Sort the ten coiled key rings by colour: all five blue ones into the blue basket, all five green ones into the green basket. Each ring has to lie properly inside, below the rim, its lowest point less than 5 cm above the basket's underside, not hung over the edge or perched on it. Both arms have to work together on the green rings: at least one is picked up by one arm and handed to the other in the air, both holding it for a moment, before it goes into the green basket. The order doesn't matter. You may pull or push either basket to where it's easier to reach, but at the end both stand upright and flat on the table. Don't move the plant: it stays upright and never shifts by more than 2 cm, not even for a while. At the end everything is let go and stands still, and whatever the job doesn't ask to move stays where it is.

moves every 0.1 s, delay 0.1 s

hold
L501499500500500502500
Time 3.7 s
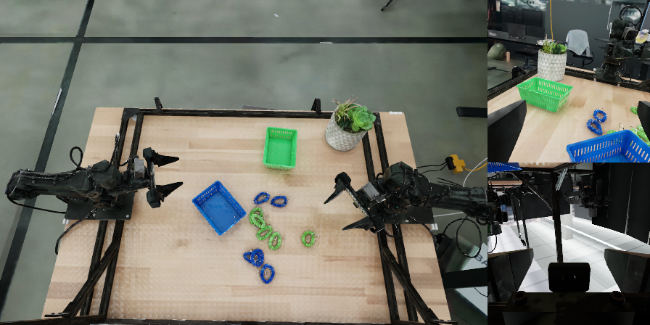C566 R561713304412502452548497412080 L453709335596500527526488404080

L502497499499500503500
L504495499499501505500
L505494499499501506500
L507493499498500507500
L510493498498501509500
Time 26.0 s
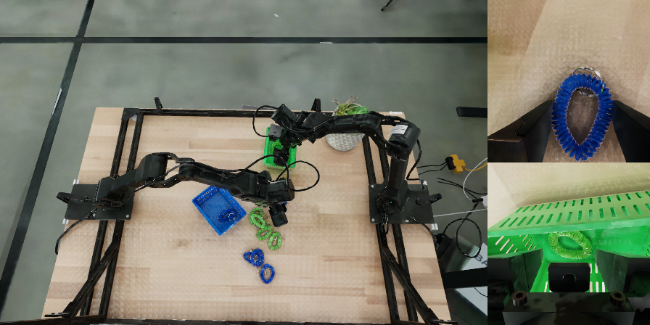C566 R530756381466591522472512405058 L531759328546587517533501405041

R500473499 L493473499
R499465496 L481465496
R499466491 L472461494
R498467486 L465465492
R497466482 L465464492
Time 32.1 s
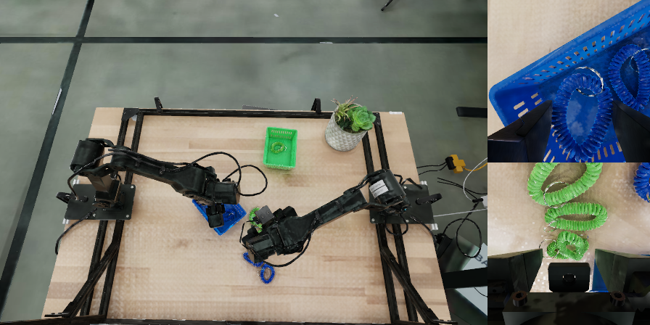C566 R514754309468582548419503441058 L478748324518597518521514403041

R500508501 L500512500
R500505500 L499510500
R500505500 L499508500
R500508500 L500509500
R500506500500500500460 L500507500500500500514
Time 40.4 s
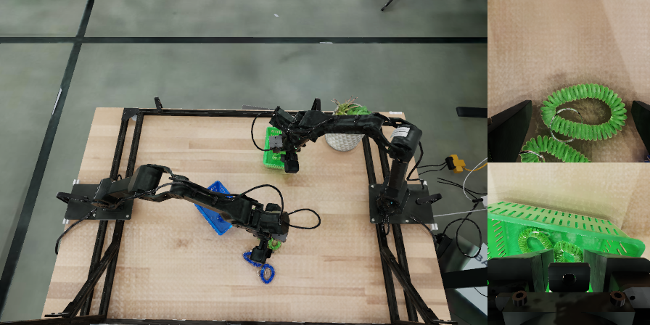C566 R533754370476597506507508401031 L526759294546587486470500405072

R501503500500500499509 L499503500500500500460
R500501500500500500508 L499502500500500501460
L499503500500500501460
R501495500 L499495500500500501460
R501488499 L498488500500500501460
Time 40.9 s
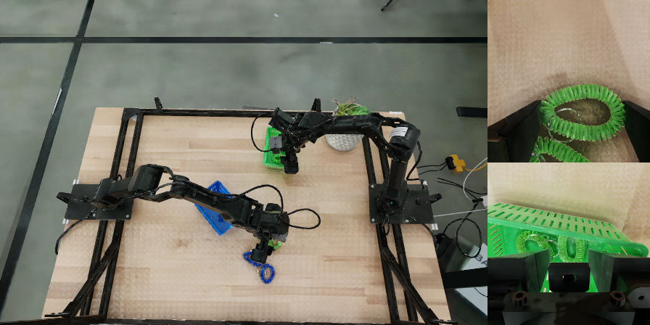C566 R533755370476597505507507401040 L526759294547587486470500404056

R500484500 L497482502498498499490
R500485500 L497479503496497496490
R500486500 L491481507492494493490
R500486500 L488481511488491491490
R500485500 L486481512486489490490
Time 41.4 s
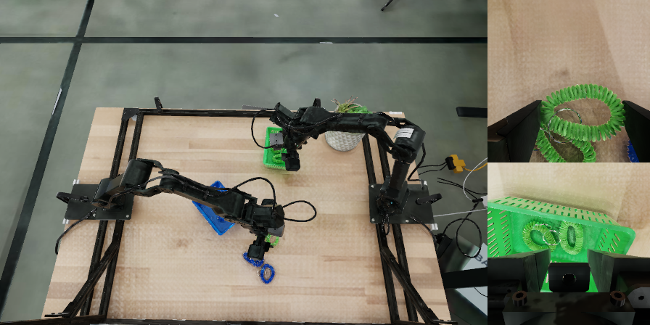C566 R533747370476597505507507401040 L523750296554582481478493403056

R500484500 L486480512486489490490
R500484501 L485481511487490490490
R500485501 L486481511486490490490
R500485500500500500510 L486481512486489490490
R500485500500500500510 L485481513487489490490
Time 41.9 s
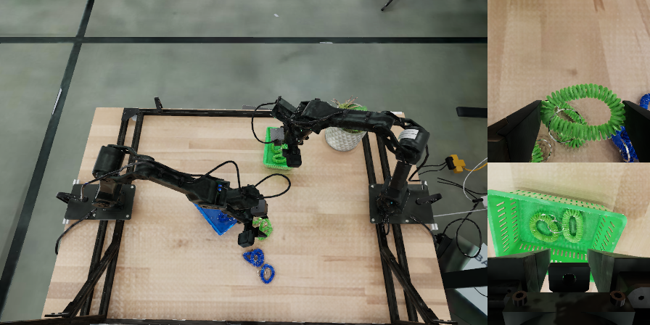C566 R533739370476597505507507401043 L516740302571566476493472404056

R500485500500500500506 L485480512487490490490
R500485500 L485481512486490490490
R500485500 L486481512486490489490
R500485500 L486481512486489490490
R500491500 L492488507492493494490
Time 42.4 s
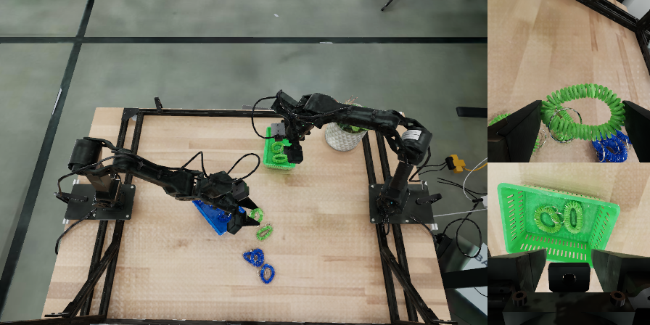C566 R533732370476597505507507401049 L510730308585547477504451413056

R499497500 L497495502497498498490
hold
hold
hold
hold
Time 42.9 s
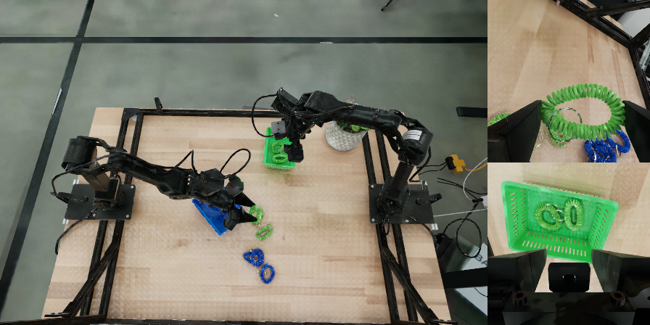C566 R533731370476597505507507401049 L509729309587545478505448415056

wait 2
R498500498500498501500
R492501492501494504500
R484501482502487507500
R477500471503480511500
R473499462504474515500
R471497454505471518500
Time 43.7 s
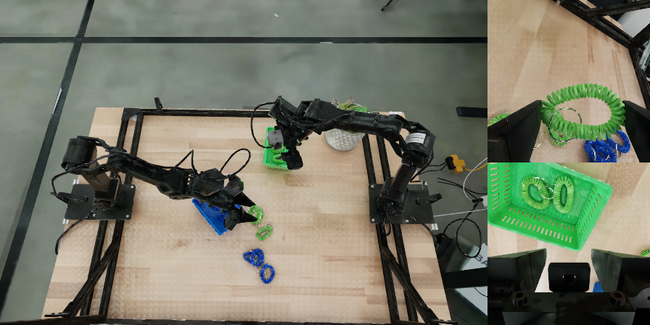C566 R524732360461592501530513406049 L509729309587545478505448415056

R473496448507469519500
R477493442508467521500
R482491439507466522500
R488489440507467522500
R495489443507470521500
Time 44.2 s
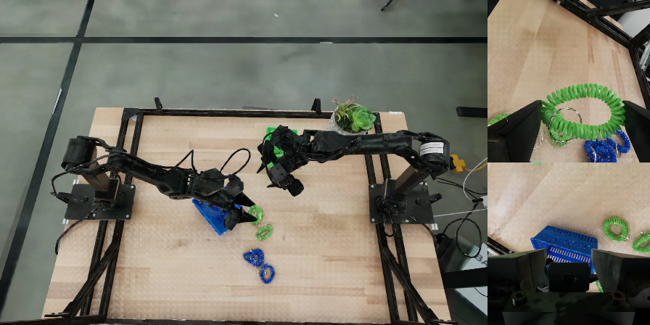C566 R512729332436574480566541437049 L509729309587545478505448415056

R500490449507474519500
R503490457506478516500
R504493468504484512500
R503496481503490508500
R502498493501496504500
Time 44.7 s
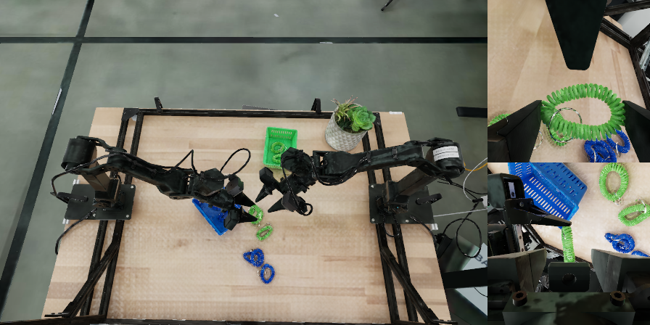C566 R512725313429559462570563466049 L509729309587545478505448415056

R501499498
hold
hold
hold
L507494504
L512489507
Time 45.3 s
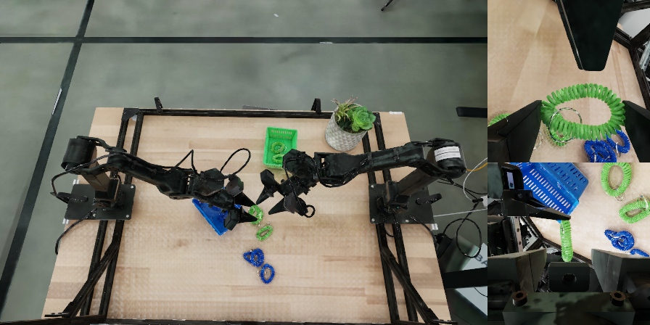C566 R512725313428558462570563466049 L510728309587545478505448415056

L513488507
L510491505
L506495503
L502499501
hold
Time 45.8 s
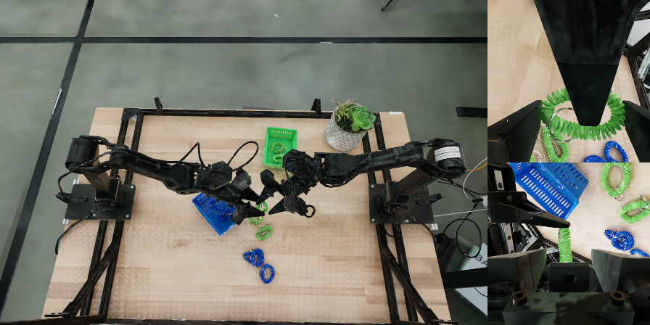C566 R513725313428558462570563466049 L514724312587545478506448415056

hold
hold
R500500500500500500460
R500500500500500500460
R500500500500500500463
R500500500500500500482
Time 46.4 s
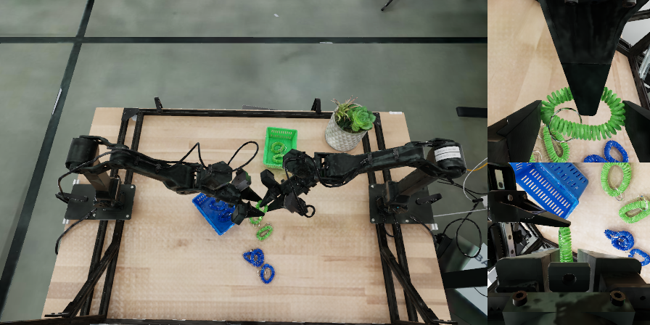C566 R512724313428558462570563466010 L514724312587545478505448415056

R500500500500500499491
R500500500500500500491
R500499500500500500491
hold
hold
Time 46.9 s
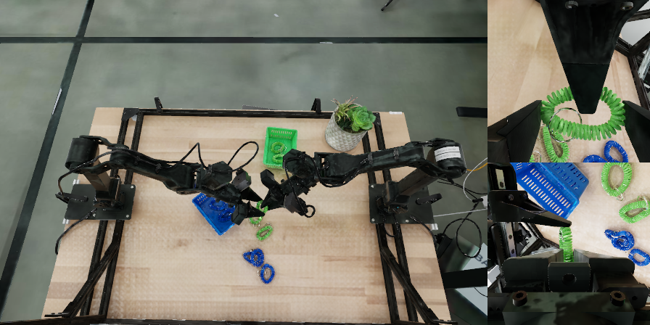C566 R512724313429558461570563467009 L514724311587544478505448415056

hold
hold
L500500499501500500516
L500500500501500500516
L489493502500500500514
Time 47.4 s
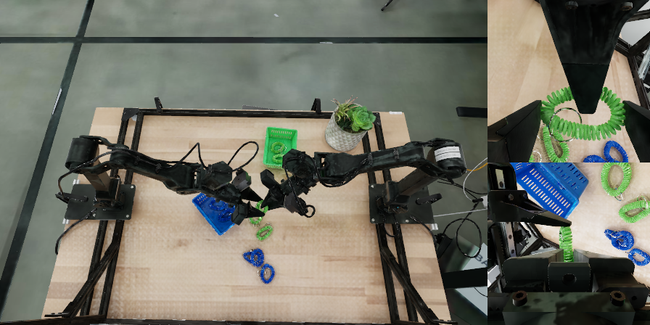C566 R513724313429559462570563467008 L514725311587545478505448415069

L478485505
L473482507
L473482506
L484489504
L495496501
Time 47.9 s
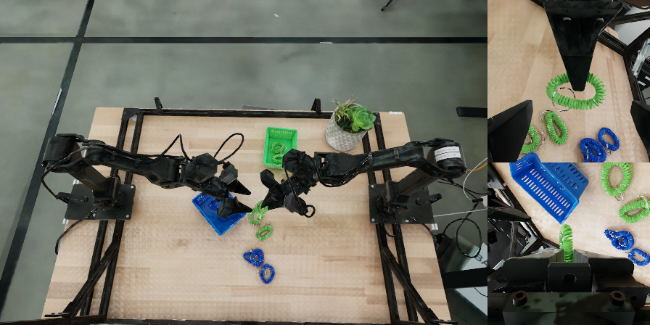C566 R513724313429559462570563467008 L504717314587545479506448415071

hold
hold
R499503508500504497492
R497510531499516491492
R498518560497530483492
R505525583496542477492
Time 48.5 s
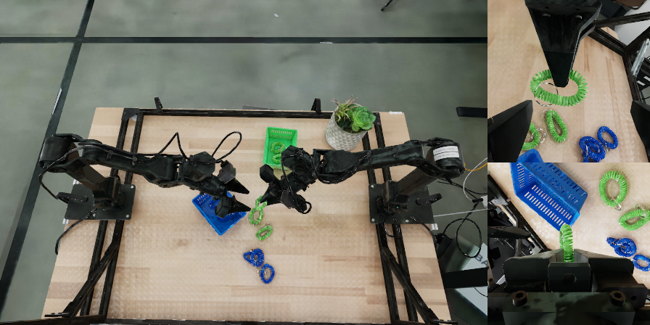C566 R512728324429566475568555451008 L504717314587544479506448415071

R518527594496548474492
R530523595497550474492
R538518585498546478492
R537512564499537483492
R526507538499523489492
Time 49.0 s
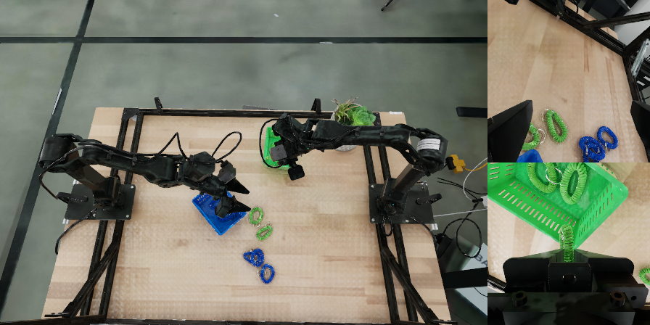C566 R526737364456588516532532411008 L504717314587544479506448415071

R511502515500509495492
R502501503
hold
hold
hold
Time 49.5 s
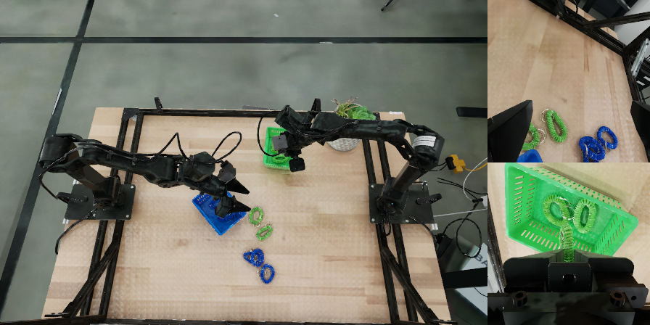C566 R531738370465591521521530407008 L504717314587544479505448415071

hold
L501501499501501500500
L505503495504504502500
L510506490507508503500
L515509484511511504500
L518512480514515505500
L520515475516518506500
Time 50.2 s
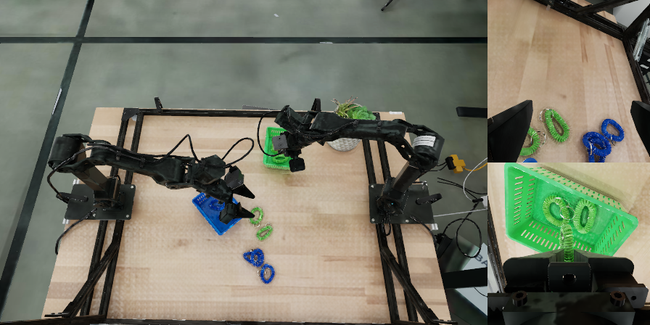C566 R531738370465591521521530407008 L508719309582551473496458409071

L521519472517521506500
L520521468517524506500
L518524465517527505500
L516526464517528504500
L513527464516529504500
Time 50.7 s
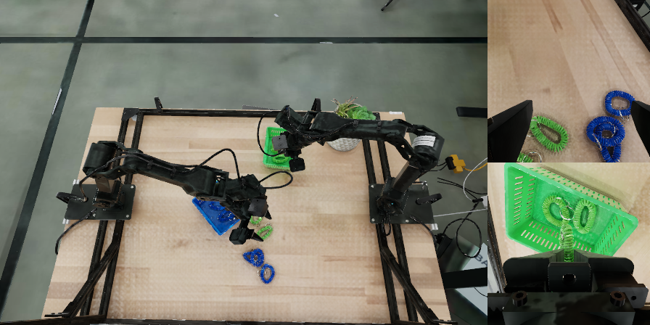C566 R531738370465591521521530407008 L517730294563567460461483410071

L509527464515529504500
L505527465513528503500
L502526467510527502500
L500525470508525501500
L498522475507522501500
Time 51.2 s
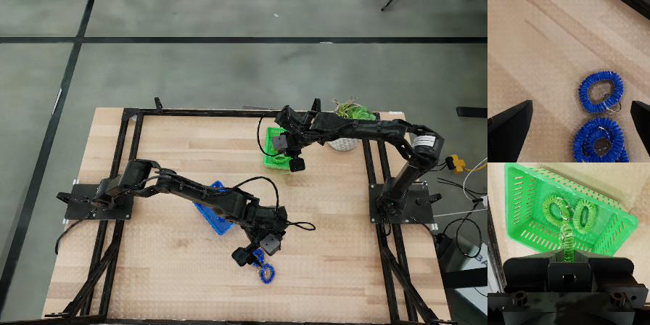C566 R531738370465591521521530407008 L519744277537579451422497437071

L497518480505518501500
L497514485503513501500
L498508491502508500500
L499504496501503500500
hold
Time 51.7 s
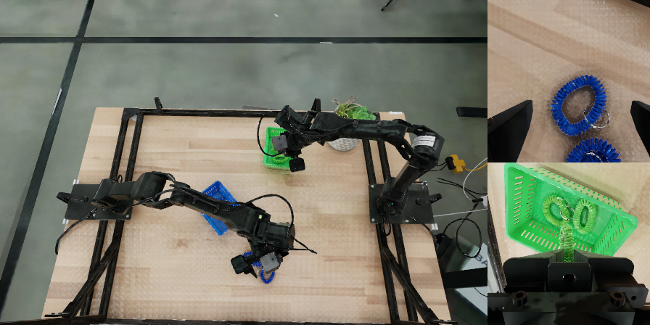C566 R531738370465591521521530407008 L517751269523583449409499458071

hold
hold
hold
R500506500 L501503499500500500488
R500512500 L502505496500500500488
R500515500 L503507495500500500492
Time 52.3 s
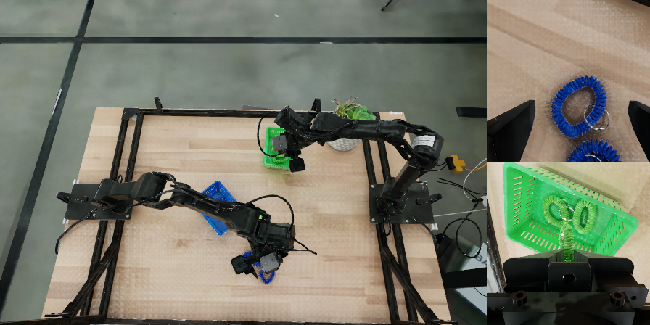C566 R531740370465591521521530407008 L518752269523582449409499458064

R500514500 L503507495
R500514500 L502508498
R499514500 L501509500
R500514500 L500509500
R500514500 L500510500
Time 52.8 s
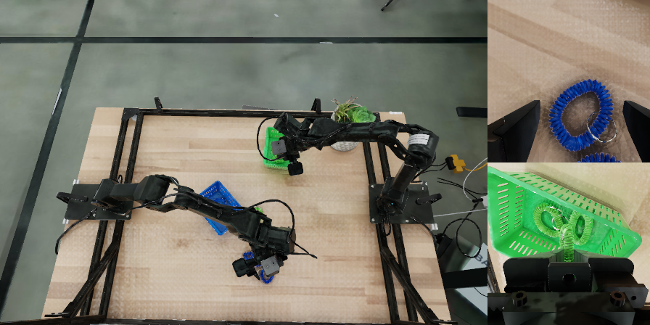C566 R531747370465591521521530407008 L519756268523582449409499458059

R500513500 L500509500
R500511500 L500510500
R500506500500500500515 L500507500500500500460
R500502500500501500515 L499503500500500500460
R500501499500500500512 L499502500500500501460
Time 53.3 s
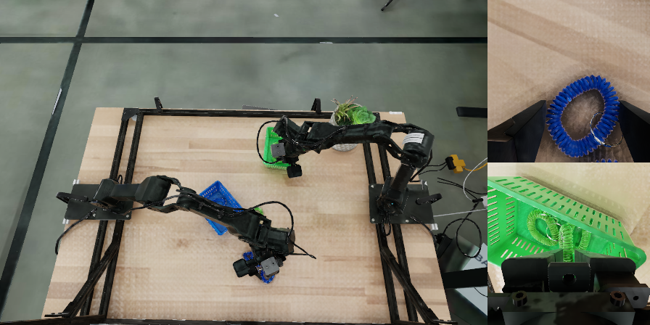C566 R531751370465591522521530407015 L519759268524582448409500458050

R500501500 L499502500500500501460
R500489500 L497488502500500501460
R500477500 L495473505
R498470495 L488463514
R497471489 L482462523
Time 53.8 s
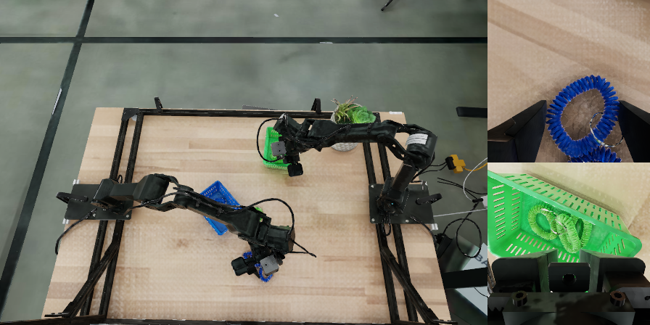C566 R531745369465591521522530407022 L517751270523583448410499457050

R496472484500500500540 L477464528
R496471486500501500540 L477464528
R498483492500500500527 L486477516
R499494497500500501508 L496492505
hold
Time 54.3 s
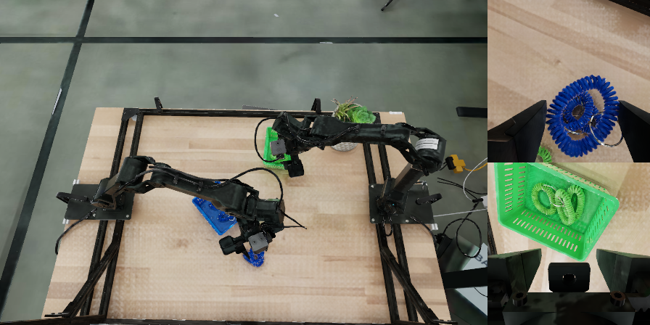C566 R529735364465591522521530407061 L509738280523582448409499458050

hold
hold
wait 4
L494501510503497501490
L480503533509491506490
L461507561516483511490
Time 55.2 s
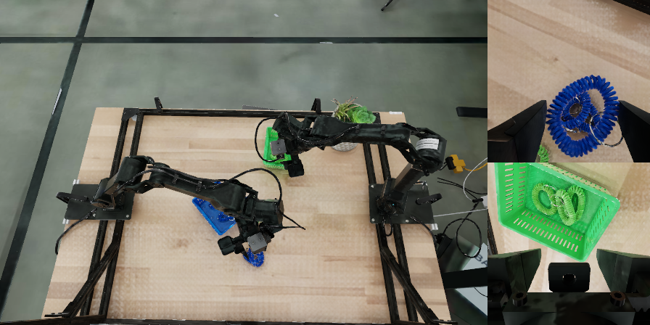C566 R529735364465591522521530407062 L506738284523585453411499454050

L446508574519480513490
L442509567518482513490
L458506544512488509490
L481502518506495504490
L496501504
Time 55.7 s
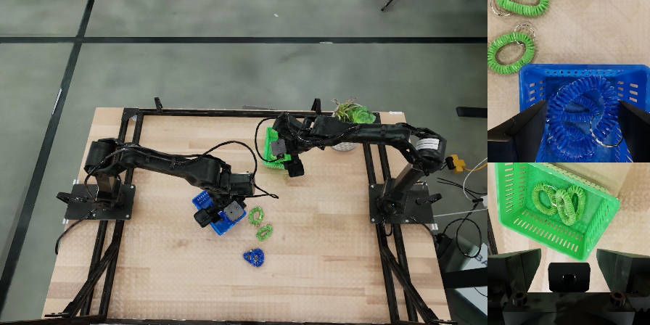C566 R529735364465591522521530407062 L486740310516597481425499434050

hold
hold
hold
R496503492498498501500
R485510472495494505500
R474518444490488509500
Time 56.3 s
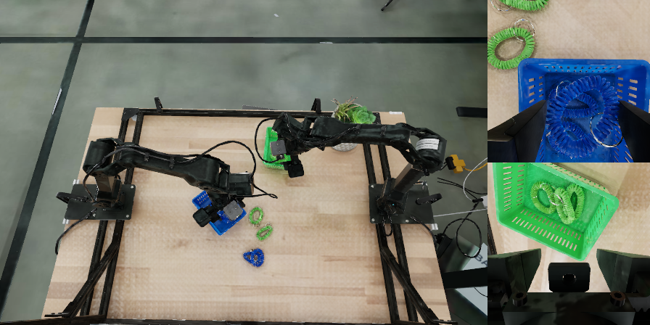C566 R527736360462591519523529407062 L486740311516597481425500434050

R471524418485483511500
R476524403481480511500
R488522398480479510500
R500518404481479508500
R508513423484483505500
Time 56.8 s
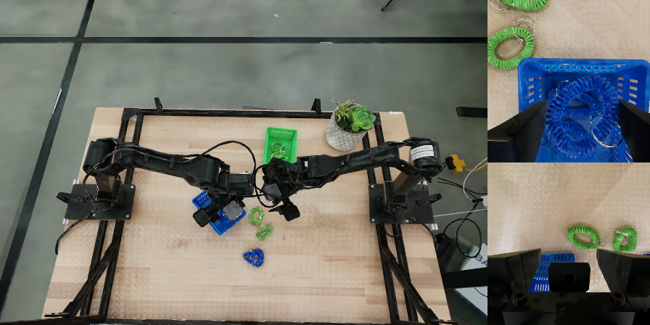C566 R517747314447581477549508413062 L486740311516597481425500434050

R509508452490489502500
R505503481496496500500
R501501497
hold
hold
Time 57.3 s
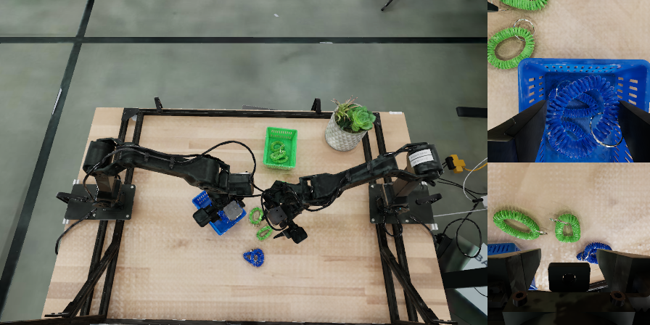C566 R519749303448578465557501418062 L486740311516597481425500434050

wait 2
R499504499501500499493 L498504501
R497508497502500498493 L496510502
R495510498502500497495 L496514501
R495511498502500496500 L498515500
R496511498502500496500 L500515500
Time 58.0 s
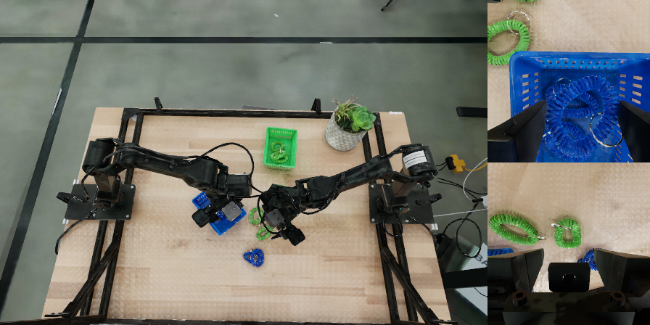C566 R518753302451581467557501418055 L485744311517597481425500433050

R496511497503500497500 L500515500
R496510498 L500514500
R497511498 L500515500
R498511499 L500514500
R499511500 L499512500
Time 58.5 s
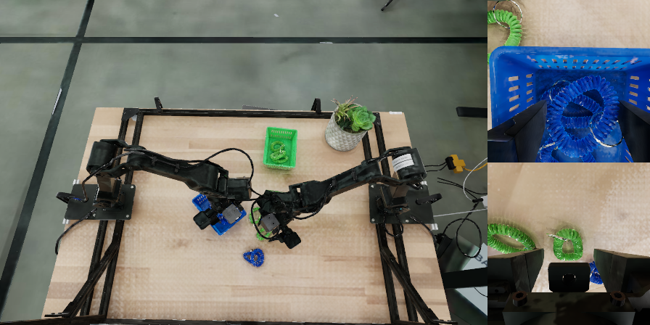C566 R516758301453583469557502418055 L485751311516597481425500433050

R500507500500500499460 L499506500500500501514
R501503501500500499460 L499503500500500501509
R500501501500500500460 L500501500500500500507
R501502500500500500467
R501502501500501500467
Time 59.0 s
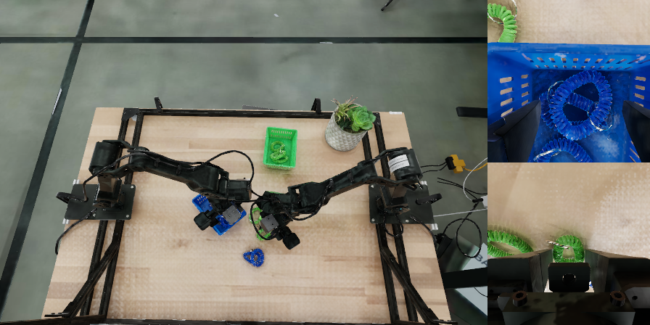C566 R516760301453583469557501418033 L484753311516597481425500433058

R501502501500501499467
R503487502 L500488500
R504472504 L500476500
R510462514 L500470494
R515462524 L498470489
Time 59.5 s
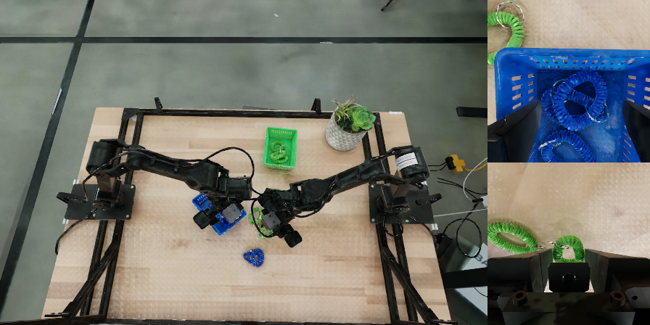C566 R518753302454583469556500417033 L485747311516597481425499434058

R520463528 L500471485
R521464528 L499471484
R512478517 L500483490
R504492505 L500494497
hold
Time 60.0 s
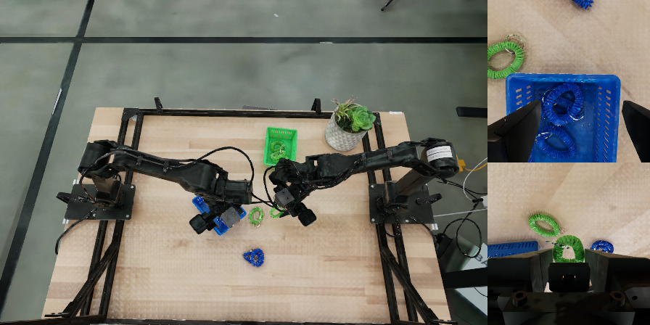C566 R525738313454583469557500418033 L485735305516597481425500433058

hold
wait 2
R497500509501504500490
R490501535504515497490
R485503568507529494490
R488505597510541491490
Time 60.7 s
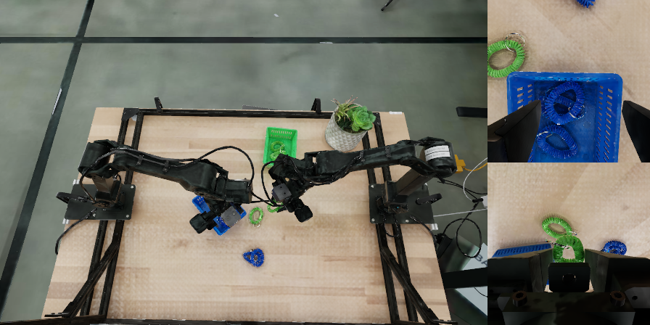C566 R523739326452586482540503408033 L485735305516597482425500433058

R499505613510547490490
R513503617511548490490
R523502607510545491490
R526499584509536494490
R520499552505523496490
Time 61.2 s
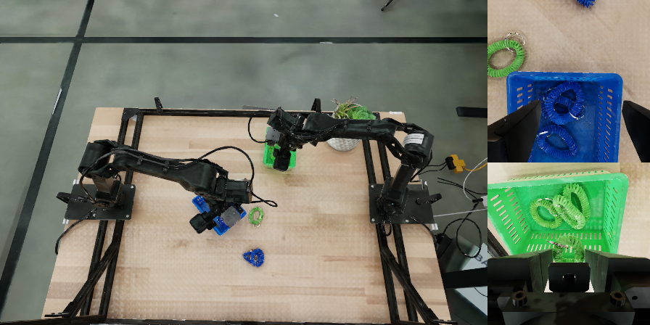C566 R529740375470591527472519406033 L485735305516597482425500433058

R509500520502509498490
R501500504
hold
hold
hold
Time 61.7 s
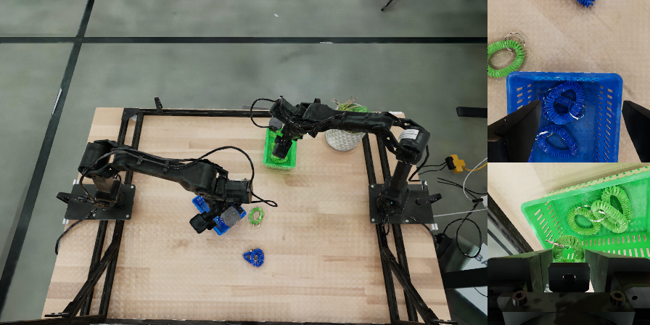C566 R532740383476591533460522411033 L485735305516597482425500433058

hold
L503501499500499499500
L509505494499495498500
L518510489499491497500
L526514483499487495500
L532516478499485493500
L534517473497483492500
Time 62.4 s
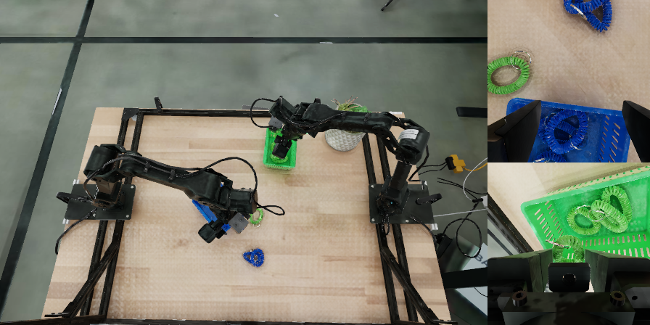C566 R532740383476591533460522411033 L492740300523596483435503424058

L533517470495482491500
L530517469493482491500
L526516470493483492500
L522513473493485493500
L516509478494489494500
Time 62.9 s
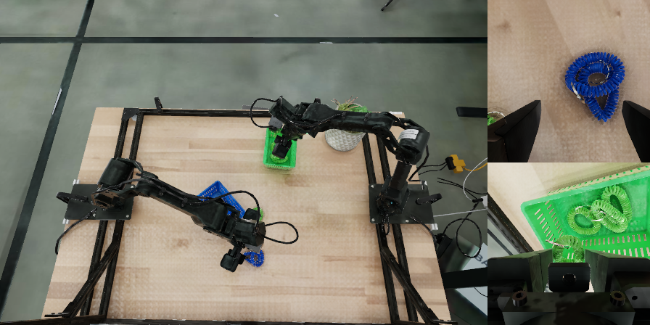C566 R532740383476591533460522411033 L506749285541590485460503408058

L510504486496494496500
L504502495498497499500
hold
hold
hold
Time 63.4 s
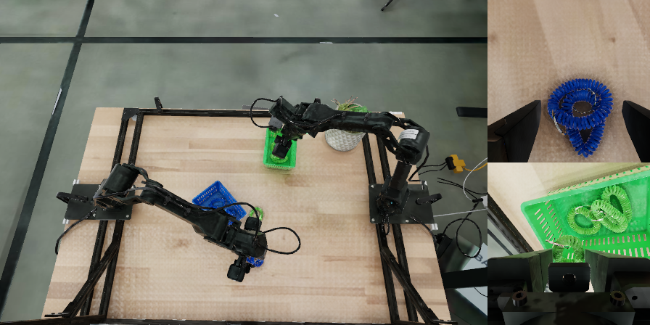C566 R532740383476591533460522411033 L510752280546588485469500405058

hold
R500505500 L502502499500500500511
R500510501 L504505497500501500511
R500514500 L505507498500500500507
R500514500 L505508498
